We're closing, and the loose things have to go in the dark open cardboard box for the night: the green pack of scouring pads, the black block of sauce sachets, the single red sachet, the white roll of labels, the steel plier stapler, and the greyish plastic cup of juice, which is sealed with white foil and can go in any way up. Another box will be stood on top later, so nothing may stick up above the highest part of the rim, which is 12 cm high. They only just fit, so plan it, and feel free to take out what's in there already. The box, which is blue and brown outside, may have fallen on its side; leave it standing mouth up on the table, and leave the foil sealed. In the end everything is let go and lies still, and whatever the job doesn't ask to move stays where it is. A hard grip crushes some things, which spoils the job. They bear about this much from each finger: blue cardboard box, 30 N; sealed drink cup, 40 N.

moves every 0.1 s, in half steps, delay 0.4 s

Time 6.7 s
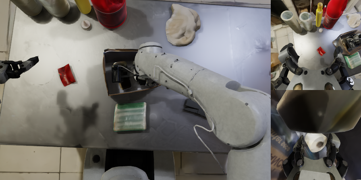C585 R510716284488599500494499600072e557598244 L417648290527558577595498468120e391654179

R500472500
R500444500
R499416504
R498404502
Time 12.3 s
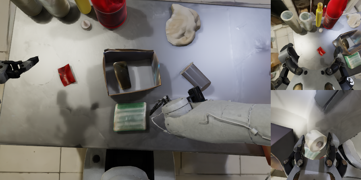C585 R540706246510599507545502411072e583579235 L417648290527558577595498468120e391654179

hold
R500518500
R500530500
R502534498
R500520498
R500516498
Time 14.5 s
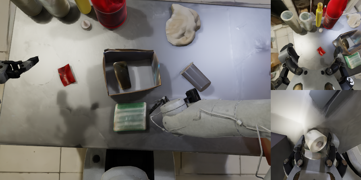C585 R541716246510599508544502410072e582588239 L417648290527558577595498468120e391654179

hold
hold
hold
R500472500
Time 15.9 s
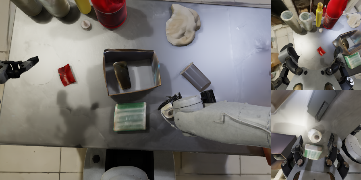C585 R552701247514599504524501403087e593577230 L417648290527558577595498468120e391654179

R537502506500518498500e539522479
R535502504500518498500e544528474
R533504501500520498500
R524504500500516498500
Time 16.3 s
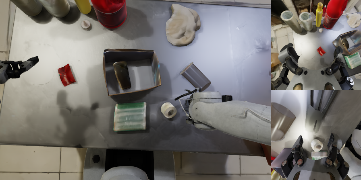C585 R564703248517599499500499400087e603580225 L417648290527558577595498468120e391654179

R520502501500510500500
R518502501500508500500e529524481
R516500501500508500500e529528481
R510504498498508500500
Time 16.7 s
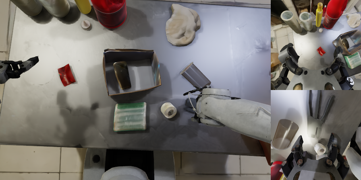C585 R571703248518598497488499401087e609584222 L417648290527558577595498468120e391654179

R512502500498506500500
R512502500500506498500e518520487
R512502500500506498500e522524484
R504502499
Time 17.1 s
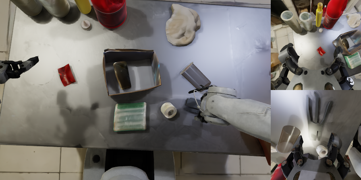C585 R574704249518598496483499402087e613587219 L417648290527558577595498468120e391654179

hold
hold
hold
Le498498498
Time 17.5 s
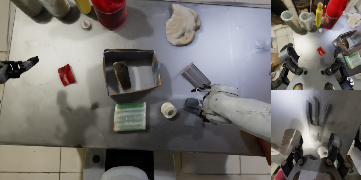C585 R576704249519598495479499402087e615589217 L417648290527558577595498468120e391654179

L498498498e491494497
L498498498498502498500e485486494
L493496497497502496500e476476492
L489494498497500496500e467468487
L487492496497500494500e463458486
L487490496495500495500e457450485
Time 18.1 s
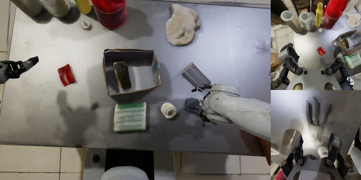C585 R576704249519598495479499402087e615590217 L418647290528558576594498467120e389652178

L485488496493500495500e455440487
L488484498493500495500e454430490
L488482500493498493500e454422491
L490480502491496493500e457412495
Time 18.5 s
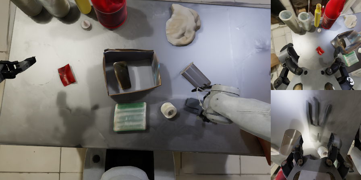C585 R576704249519598495479499402087e615590217 L417645290531558575594493466120e384646176

L493476505491496493500e462404500
L498472511491496493500e467396508
L500472514489492494500e474390514
L507472519487492494500e484384523
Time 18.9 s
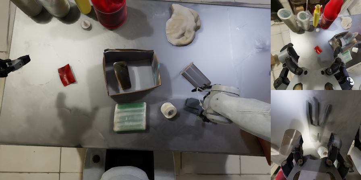C585 R576704249519598495479499402087e615590217 L415641289535560572593485467120e374629175

L516474524487492494500e493382532
L523476529487488496500e505382540
L534484531486488498500e516386550
L544488533486488498500e528388556
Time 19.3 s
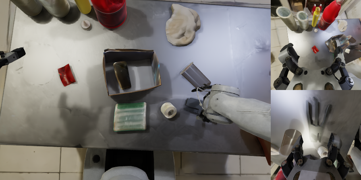C585 R576704249519598495479499402087e615590217 L417635291537562569593477472120e369610177

L551494536486488500500e539394564
L559504535486488502500e552402570
L568516533486486502500e563412575
L576526530485486505500e574422579
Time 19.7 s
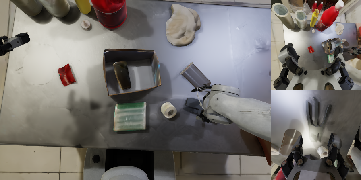C585 R576704249519598495479499402087e615590217 L425630298534568565594469484120e371584187

L581538523483488507500e583434581
L586546516483490509500e589448580
L588556507484490511500e594460578
L589564499484490511500e599470573
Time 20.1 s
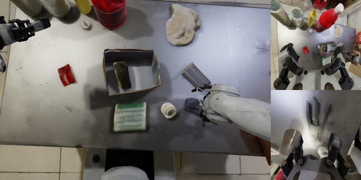C585 R576704249519598495479499402087e615590217 L439631304527574561595468497120e383566201

L589572489484492511500e601482568
L586576480484492513500e600492562
L584578470484494513500e598502554
L581576460484494513500e597508547
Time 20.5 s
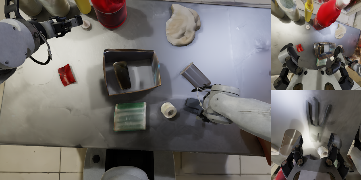C585 R576704249519598495479499402087e615590217 L457642306518583553596473509120e401557216

L572576456486496514500e592514539
L567572450486498514500e585518534
L558568448486498513500e578520528
L552560449488498510500e570520521
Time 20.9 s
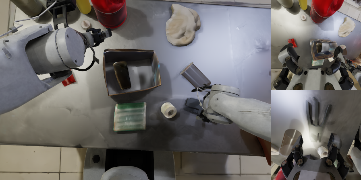C585 R576704249519598495479499402087e615590217 L473657300508590544597483518120e421556227

L543552452489500510500e562520516
L535544458491500510500e551518512
L527534465493500507500e540516508
L520524474497500505500e529512505
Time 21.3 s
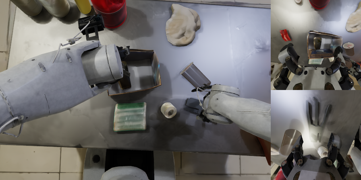C585 R576704249519598495479499402087e615590217 L485670290499594535597493522120e437559233

L512514486e517508503
L505506493e508504501
L501502496
hold
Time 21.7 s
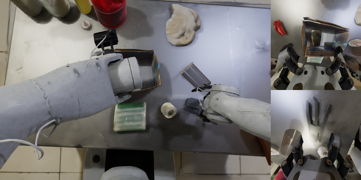C585 R576704249519598495479499402087e615590217 L491677282494595531598499522120e445562235

hold
hold
L502522500498502502460
L502544500498502502460
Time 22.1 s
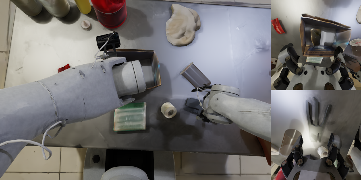C585 R576704249519598495479499402087e615590217 L491678282494595531598499522120e446563235

L502562498500502500472
L500568498500500500491e531536513
L498570498e531540513
L496566501
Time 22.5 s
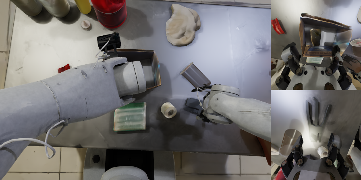C585 R576704249519598495479499402087e615590217 L492682281493595530598500521089e448565236

L496542501
L500536498
L501536504
L500540500
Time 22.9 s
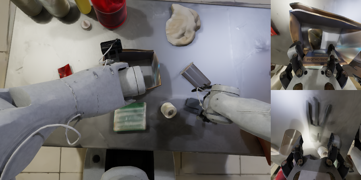C585 R576704249519598495479499402087e615590217 L492695281493595530598500521081e452572239

L498526500
L500520500
L500518502e491522508
L500518502e489522508
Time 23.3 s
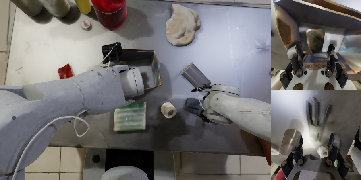C585 R576704249519598495479499402087e615590217 L492702281493595530598500521081e454578241

L500514500
L500512500
L500510502
L500512502
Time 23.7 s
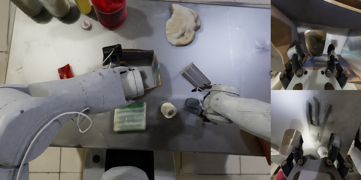C585 R576704249519598495479499402087e615590217 L492705281493595530598500521081e454582242

L500514502
L500510502
L500504502
hold
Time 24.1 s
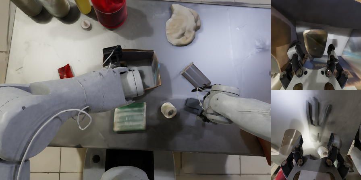C585 R576704249519598495479499402087e615590217 L492708281493595530598500521081e453584243

hold
hold
L498500502500500500460
L498500500500500500460
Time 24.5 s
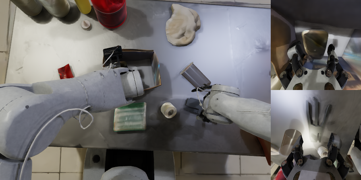C585 R576704249519598495479499402087e615590217 L492709281493595530598500521081e454585243

L500500500500500500460
L500500500500500500460
L500500500500500500460
L500500500500500500460
L500472500
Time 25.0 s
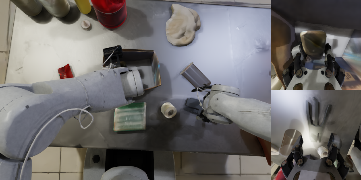C585 R576704249519598495479499402087e615590217 L492709281493595530598500521059e454585243

L500444500
L502414502
L502402502
L501398504
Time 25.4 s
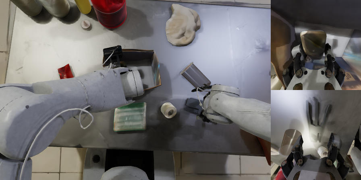C585 R576704249519598495479499402087e615590217 L492708281493595530598501521059e453582242

L499398504502502500490
L474418502500516500490e476428464
L452440504498530500490e463434464
L428464504496534503490
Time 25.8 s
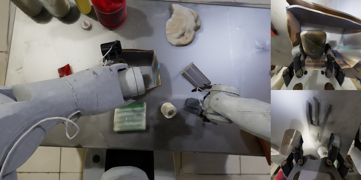C585 R576704249519598495479499402087e615590217 L491690281493595530598501521059e449571239

L427478502496536503490
L425486498494536503490
L427486500494536503490
L425484502496534503490
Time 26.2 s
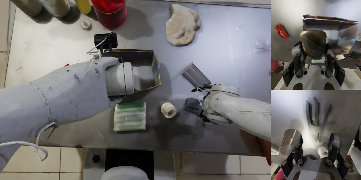C585 R576704249519598495479499402087e615590217 L483678282499596529600501502059e443559233

L427486502496534501490
L425486500496536501490
L425486500496536503490
L427486500496534503490
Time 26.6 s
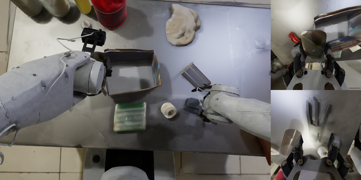C585 R576704249519598495479499402087e615590217 L469675282505597525597502474059e434554229

L427486502496534503490
L426484504496534503490
L432484505496532501490
L456490505498520500490
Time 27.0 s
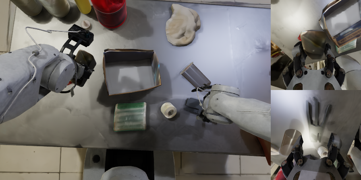C585 R576704249519598495479499402087e615590217 L456673282510597521587502451059e427551225

L464492506500514500490
L468492503498518500490
L466490506500516500490
L473492507500512500490
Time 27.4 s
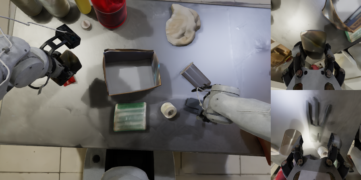C585 R576704249519598495479499402087e615590217 L441671282513598514572501431059e420551222

L481494505500508500490
L485494505500508502490
L486496502500506500490
L488496504500506500490
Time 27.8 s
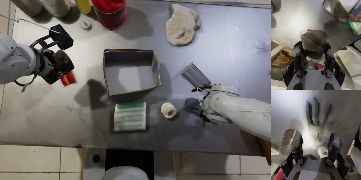C585 R576704249519598495479499402087e615590217 L436670282514598511564500423059e417551221

L488496504500506500490
L488496502500506500490
L488496502500506500490
L492498503
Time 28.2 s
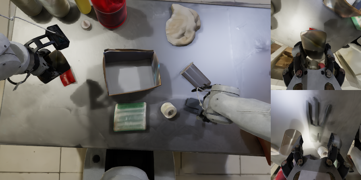C585 R576704249519598495479499402087e615590217 L433669282514599510559500419059e416551221

L499498504
hold
hold
R500514500500508500500
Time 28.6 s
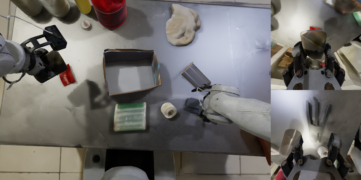C585 R576704249519598495479499402087e615590217 L431668283514599509556499417059e415552221

R502526500500514500500
R500536498500512500500
R500538500500508500500e505540505
R500534498498506500500e508540501
R499524496
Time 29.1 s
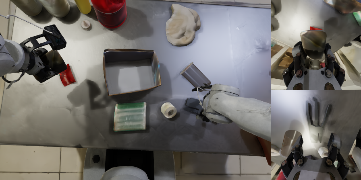C585 R576706249519598494474499403087e615592218 L431668283514599509556500417059e415552221

R498518498
R498516500
R498516500
R500510500e506514497
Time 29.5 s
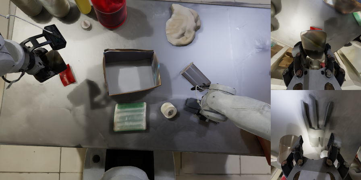C585 R577712249518598493470498405087e615597219 L431668283514599509556500417059e415552221

R498510500e505514495
R498512498
R500514500
R498512500
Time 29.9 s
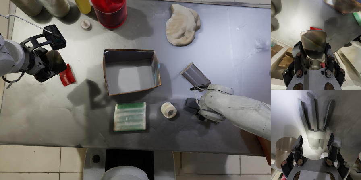C585 R577715249518598493470499405087e615599220 L431668283514599509556500417059e415552221

R498506500
hold
hold
hold
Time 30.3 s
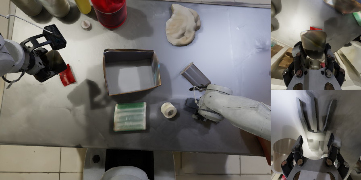C585 R577717249518598493470498405087e615601220 L431668283514599509556500417059e415552221

R498500502500500502460
R500500502500500502460
R500500500500500500460
R500500500500500500460
R500500500500500500460
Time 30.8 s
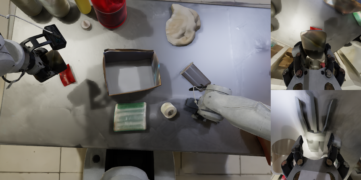C585 R576717249518598493470498405075e615601220 L431668283514599509556500417059e415552221

R502500498500500500460
R500480500500496500490
R500462500500492500490
R497456507502478500490
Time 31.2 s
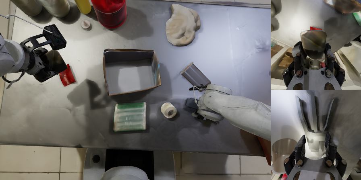C585 R576717249518598493470498405068e615601220 L431668283514599509556500417059e415552221

R497464507502468500490
R497466505502462500490
R497466505502462500490
R493464505500462502490
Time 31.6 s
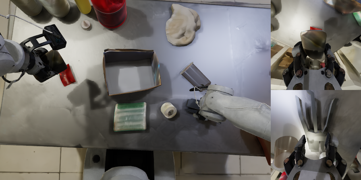C585 R576712249518598494478498402068e616598218 L431668283514599509556500417059e415552221

R493464505500462502490
R495466507502462500490
R495468507502462500490
R493470505500462500490
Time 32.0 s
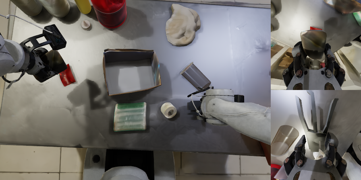C585 R575706249519598499506498400068e618595215 L431668283514599509556500417059e415552221

R493470505500462500490
R491472508500462500490
R491474508500462500490
R489476508500460500490e492468499
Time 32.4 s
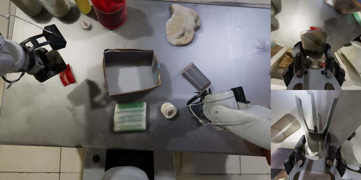C585 R575700249519598504534497406068e619592212 L431668283514599509556500417059e415552221

R487478508500462500490e487460504
R491478510501462496490
R489482510499460496490
R487484508498460498490e483468507
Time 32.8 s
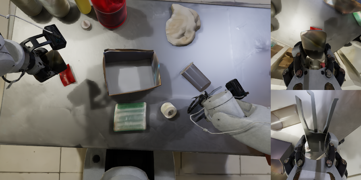C585 R572695250517598508559497419068e620589210 L431668283514599509556500417059e415552221

R487486508500462498490e475456510
R491484510499462494490
R487484508499462496490
R488484510499462496490
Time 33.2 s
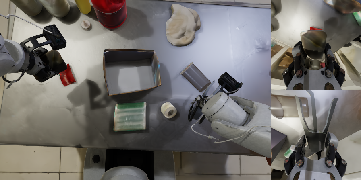C585 R570692251515598512579495439068e617584211 L431668283514599509556500417059e415552221

R488484510499462496490e448434515
R486484511499460496490e432422519
R492482513501460492490
R486484513501462494490
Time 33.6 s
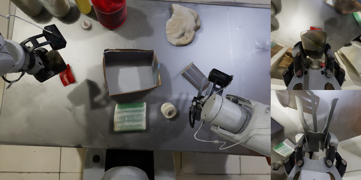C585 R568690252514598515593492464068e612576213 L431668283514599509556500417059e415552221

R480484514499462494490e445456509
R476484514499460494490e443456510
R479482520503460493490
R475482520503462495490
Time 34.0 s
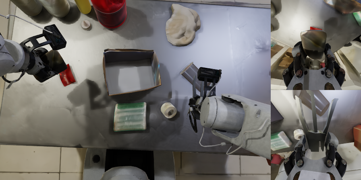C585 R565687254512598518599489491068e602566216 L431668283514599509556500417059e415552221

R471482519503462493490
R467482522503462493490
R463482522503460495490
R464482524503460495490
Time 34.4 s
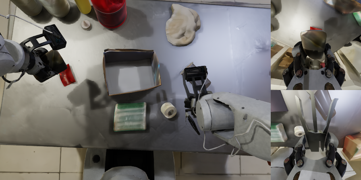C585 R560685256510597521597486520068e593559217 L431668283514599509556500417059e415552221

R462484525503462495490
R460484525503462495490
R458486525505460495490
R454488528505460495490
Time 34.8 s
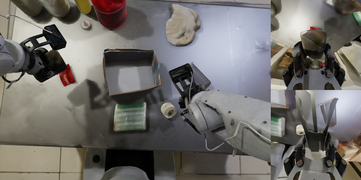C585 R553682260507597524587482546068e586556218 L431668283514599509556500417059e415552221

R452488528505462495490
R448492529506462497490
R446494527504462497490
R444496530504462497490
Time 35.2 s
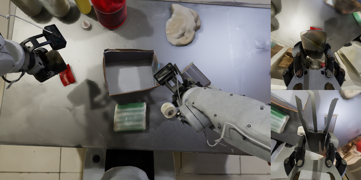C585 R545679265502596528570478568068e579554219 L431668283514599509556500417059e415552221

R442496532506460497490
R441498532506460499490
R439498533506462499490
R439498533506462499490
